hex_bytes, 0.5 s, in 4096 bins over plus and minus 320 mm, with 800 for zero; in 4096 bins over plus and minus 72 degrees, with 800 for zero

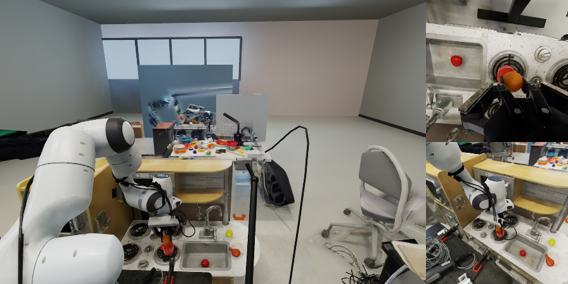R -231 779 851, 0 100 -3, -99 0 -10, 39. Camera 884, 0 30 95, 100 0 0

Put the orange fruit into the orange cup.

7FF7FD7FA7FB802805FFF
